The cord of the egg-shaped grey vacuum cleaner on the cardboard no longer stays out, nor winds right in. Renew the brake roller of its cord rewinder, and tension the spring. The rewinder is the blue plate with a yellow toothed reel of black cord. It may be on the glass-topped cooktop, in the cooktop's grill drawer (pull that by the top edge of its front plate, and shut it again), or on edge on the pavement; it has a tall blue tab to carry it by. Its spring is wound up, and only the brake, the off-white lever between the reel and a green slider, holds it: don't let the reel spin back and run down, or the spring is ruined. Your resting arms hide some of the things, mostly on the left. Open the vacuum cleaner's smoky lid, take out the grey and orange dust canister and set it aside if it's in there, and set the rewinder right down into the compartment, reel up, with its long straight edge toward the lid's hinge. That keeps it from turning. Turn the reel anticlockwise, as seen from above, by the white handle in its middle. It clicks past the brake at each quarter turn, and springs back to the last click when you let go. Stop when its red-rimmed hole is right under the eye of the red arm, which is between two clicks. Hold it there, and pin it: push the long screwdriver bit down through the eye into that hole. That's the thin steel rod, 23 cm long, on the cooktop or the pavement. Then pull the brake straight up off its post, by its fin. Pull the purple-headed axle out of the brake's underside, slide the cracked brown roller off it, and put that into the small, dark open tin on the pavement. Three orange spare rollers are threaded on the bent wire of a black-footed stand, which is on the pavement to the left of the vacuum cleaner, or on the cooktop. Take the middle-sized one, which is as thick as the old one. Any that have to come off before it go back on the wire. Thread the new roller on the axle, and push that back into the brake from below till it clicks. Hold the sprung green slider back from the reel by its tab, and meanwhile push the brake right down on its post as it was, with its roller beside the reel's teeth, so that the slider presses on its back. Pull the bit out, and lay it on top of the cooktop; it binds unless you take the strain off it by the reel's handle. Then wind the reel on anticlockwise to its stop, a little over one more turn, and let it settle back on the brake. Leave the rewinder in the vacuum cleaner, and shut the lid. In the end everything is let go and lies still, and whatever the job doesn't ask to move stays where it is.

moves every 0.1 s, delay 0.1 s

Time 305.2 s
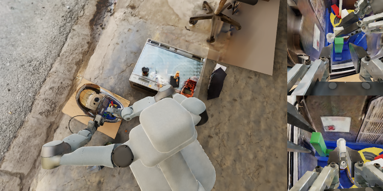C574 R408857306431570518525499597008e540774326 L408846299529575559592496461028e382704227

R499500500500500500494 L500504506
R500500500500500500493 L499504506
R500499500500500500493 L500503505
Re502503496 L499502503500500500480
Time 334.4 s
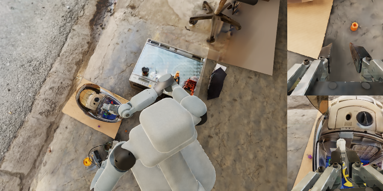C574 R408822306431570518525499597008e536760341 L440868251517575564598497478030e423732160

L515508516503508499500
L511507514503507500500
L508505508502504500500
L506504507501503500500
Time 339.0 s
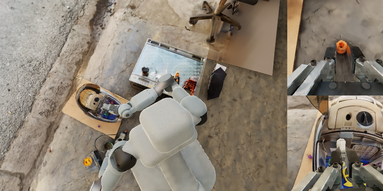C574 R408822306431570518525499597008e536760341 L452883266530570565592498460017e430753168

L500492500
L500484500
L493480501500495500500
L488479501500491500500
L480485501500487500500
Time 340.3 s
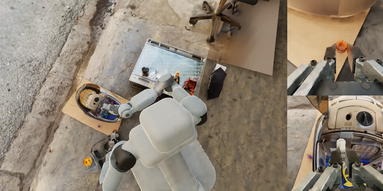C574 R408822306431570518525499597008e536760341 L424871268488571570598498519017e437747160

L471493502500482500500
L470493502500481500500
L471493502501481500500
L471493502501481500500
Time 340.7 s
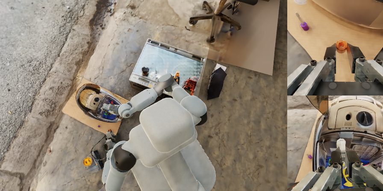C574 R408822306431570518525499597008e536760341 L411869269469571564589498545017e443749159

L472494503500483500500
L482494504500489500500
L485495503501491501500
L484496502500490500500
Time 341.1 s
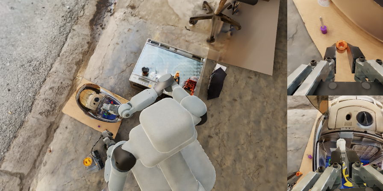C574 R408822306431570518525499597008e536760341 L401867269457571556578498563017e449754160

L485497502500491500500
L487495503501493501500
L492498501500495500500
L493498501500496500500
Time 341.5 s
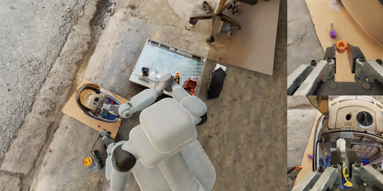C574 R408822306431570518525499597008e536760341 L397866269452571552573499569017e451756162

L492497501501495500500
L493498501500495500500
L493498501500495500500
L493497502500495500500
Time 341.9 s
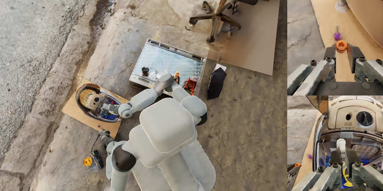C574 R408822306431570518525499597008e536760341 L394866269449570549568498573017e453758162

L496499501
L498499502
hold
hold
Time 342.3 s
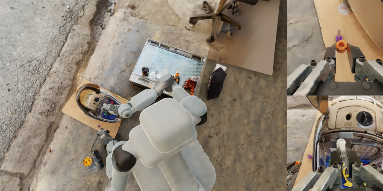C574 R408822306431570518525499597008e536760341 L392865270448571548566499575017e453759164

hold
L496500502
L493500506
L485501513
L479502517
L479501516
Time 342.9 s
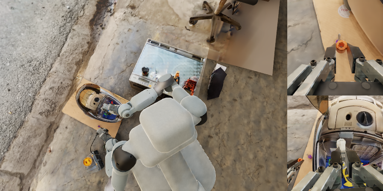C574 R408822306431570518525499597008e536760341 L388866274448571547566498575017e452761166

L483500513
L491502507
L496503503
L500506499
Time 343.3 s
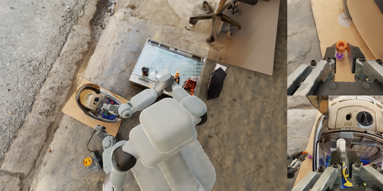C574 R408822306431570518525499597008e536760341 L383867277447571547566499575017e449764170

L501506500
L501507501
L501508501
L501508500
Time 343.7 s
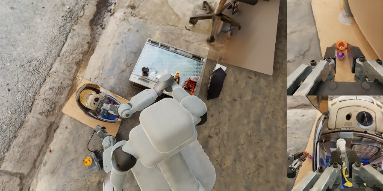C574 R408822306431570518525499597008e536760341 L383870277447571547566499575017e449765171

L501508500
L500509501
L501510501
L501509500
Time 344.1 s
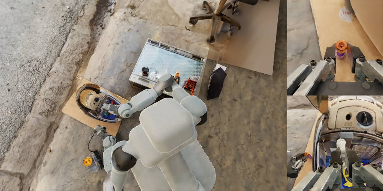C574 R408822306431570518525499597008e536760341 L383873277447571547566499575017e449766172

L501508500
L501505500
L501505501
L501507501
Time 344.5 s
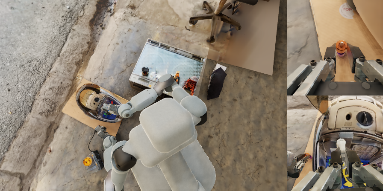C574 R408822306431570518525499597008e536760341 L383875277447571547566499575017e450768173

L501507501
L501504500
hold
hold
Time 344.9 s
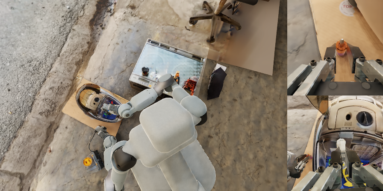C574 R408822306431570518525499597008e536760341 L383877277447571547566499575017e450768174

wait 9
L500500500501500500514
L500500500501500500506
hold
hold
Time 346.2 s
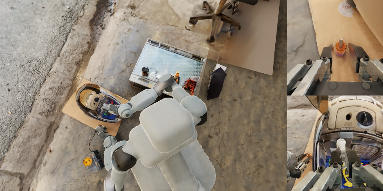C574 R408822306431570518525499597008e536760341 L383877278447570548566498575025e450768174

hold
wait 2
L500500499500500500505
L500500500500500500505
hold
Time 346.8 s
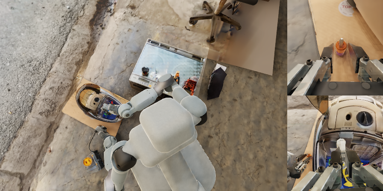C574 R408822306431570518525499597008e536760341 L383877277447570548566498575027e450768174

hold
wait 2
L500502500502500502500
L500503500504500505500
L501507499505500507500
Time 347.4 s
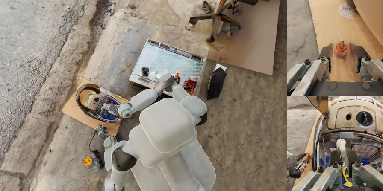C574 R408822306431570518525499597008e536760341 L383876277445566550566498575028e451769175

L501509500507500508500
L501511499507500508500
L501509498503500505500
L501508498503500505500
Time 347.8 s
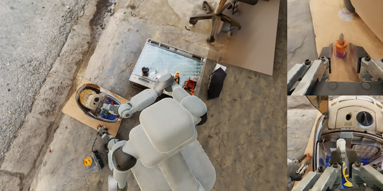C574 R408822306431570518525499597008e536760341 L383879277437554556566498575028e456773179

L499505501507500508500
L502508499503500504472
L501507498499500500472
L498499501500501500483
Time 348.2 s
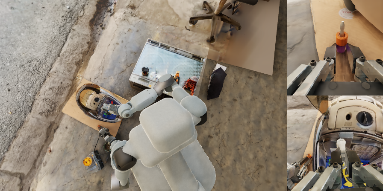C574 R408822306431570518525499597008e536760341 L384881277435549558566498575016e457775181

L498499501500501501485
L498499500500500501485
L499500501500500500485
hold
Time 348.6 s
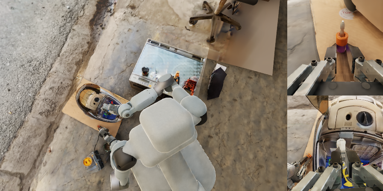C574 R408822306431570518525499597008e536760341 L383881277435548559566499575016e457775181

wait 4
L500493500
L500486500
L501472496
L502462494500501500490
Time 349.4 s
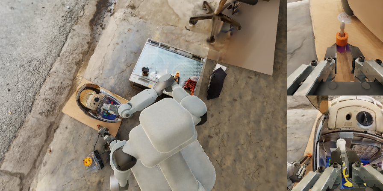C574 R408822306431570518525499597008e536760341 L383875277435549559567499575016e456771176

L506452490501507500490
L510446485501510500490
L513446482500514500490
L517447485501518500490
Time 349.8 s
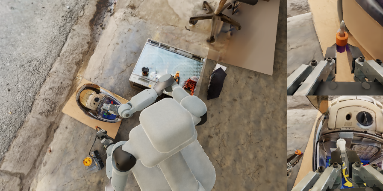C574 R408822306431570518525499597008e536760341 L387855273444548568576498564016e449755163

L514455489500519501490
L514463494500519500490
L514470501500519500490
L513476503500519500490
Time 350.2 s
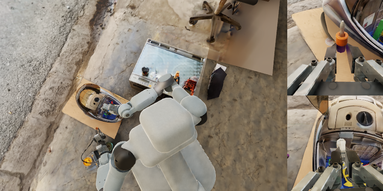C574 R408822306431570518525499597008e536760341 L395838271469548582593497537016e435735155

L513482508500520500490
L512487511500520501490
L511492515500519501490
L511496517499518500490
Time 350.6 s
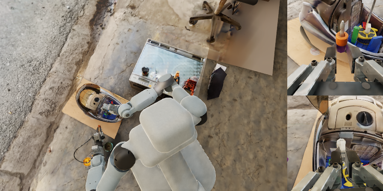C574 R408822306431570518525499597008e536760341 L401833276491548587599497512016e425728157

L511498523500519500490
L511501526500519501490e483513517
L511506528500519501490e486521519
L511507532501518501490
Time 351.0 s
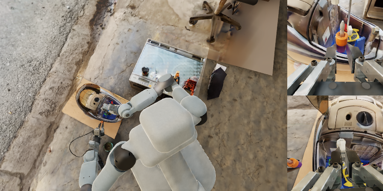C574 R408822306431570518525499597008e536760341 L409834287519548586598497480016e417731165

L503505521500510501490
L504506521500510500490
L511510523500514500490
L504507525501511501490
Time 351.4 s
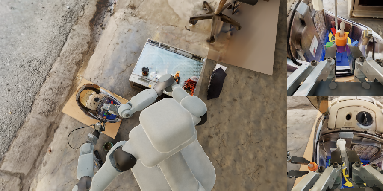C574 R408822306431570518525499597008e536760341 L413836295533548581593497464016e414739171

L504505521500507500490
L505504518500505500490
L506503515500504500490
L504503512500503500490
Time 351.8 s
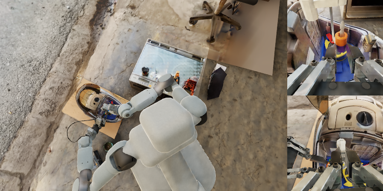C574 R408822306431570518525499597008e536760341 L415838302540548578590497456016e413746178

L503502509
L503502507
L504502506
L504500507
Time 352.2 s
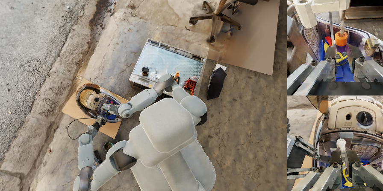C574 R408822306431570518525499597008e536760341 L416838305541548577589497454016e413748180

L504499508
L504499507
L502500504
L501501502
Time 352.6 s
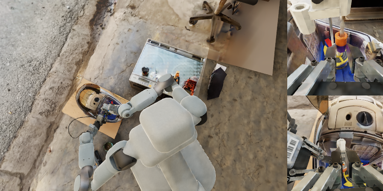C574 R408822306431570518525499597008e536760341 L417838308541548578589497454016e413749181

hold
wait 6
L500498500
L500497499
L500496498
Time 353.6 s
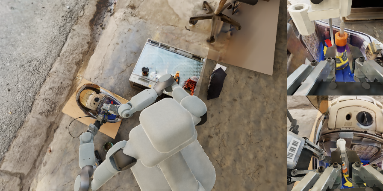C574 R408822306431570518525499597008e536760341 L417838308541548578589497454016e413749181

L499496498
L499496499
L499496499
L500496499
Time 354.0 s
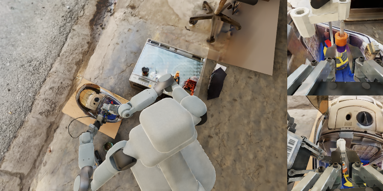C574 R408822306431570518525499597008e536760341 L417837307541548578589497454016e413748180

L500496500
L500495500
L499495500
L499495499
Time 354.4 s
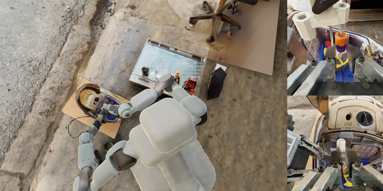C574 R408822306431570518525499597008e536760341 L417835307541548578589497454016e412748180

L500495499
L500497500
L500498500
hold
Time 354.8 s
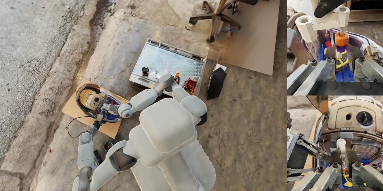C574 R408822306431570518525499597008e536760341 L417834307541548578589497455016e412746179

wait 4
L500497500
L500494499
L500492499
L501491500
L501493500
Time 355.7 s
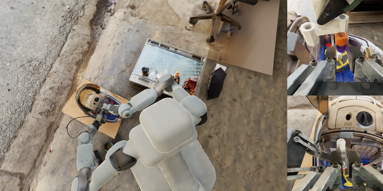C574 R408822306431570518525499597008e536760341 L417831307541548578589497455016e411745178

L501495500
L501497500
hold
hold
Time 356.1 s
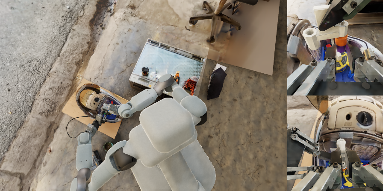C574 R408822306431570518525499597008e536760341 L417830307541548578589497455016e410743178

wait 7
L500500500500500500514
hold
hold
L499501499500500500493
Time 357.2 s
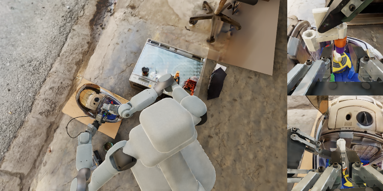C574 R408822306431570518525499597008e536760341 L417830307541547578589497454028e410743178

L499501499500500500491
L499502499500500500493
L499501500
hold
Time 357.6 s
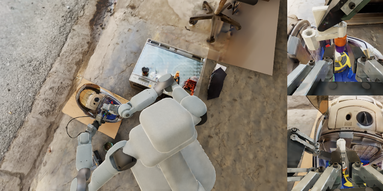C574 R408822306431570518525499597008e536760341 L417830307542548578589497454020e410743178

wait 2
L500500500500500500507
L500500500500500500507
L500500500500500500506
hold
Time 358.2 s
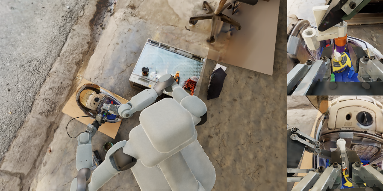C574 R408822306431570518525499597008e536760341 L417830307542547578589497454026e410743178

hold
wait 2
L497497495
L495494490
L490494483498500501500
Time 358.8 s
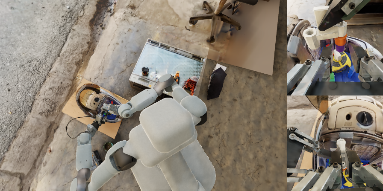C574 R408822306431570518525499597008e536760341 L415829304541548578589497454027e409740177

L488494479496500502500
L487505483491499504500
L489515490487498506500
L495510495492499504500
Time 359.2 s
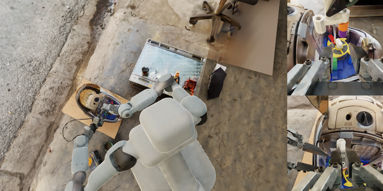C574 R408822306431570518525499597008e536760341 L410832299537559572590496457027e407734176

L497508497494499503500
L494512496492499504500
L495509497492500504500
L495506499494499503500
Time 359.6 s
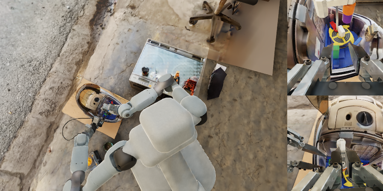C574 R408822306431570518525499597008e536760341 L409836297533568566591496459027e405732177

L497504499496499502500
L498504499497500502500
L496505499496500502500
L496506499496500502500
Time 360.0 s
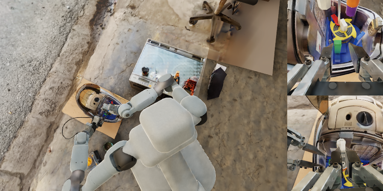C574 R408822306431570518525499597008e536760341 L407838296531572562592495460027e404732177

L496505499496500502500
L498503499497499501500
hold
hold
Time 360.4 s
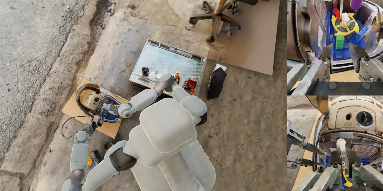C574 R408822306431570518525499597008e536760341 L406840296529575559592495461027e404732178

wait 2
L501503502
L502506504
L504512509500501501500
Re496492506 L505517512
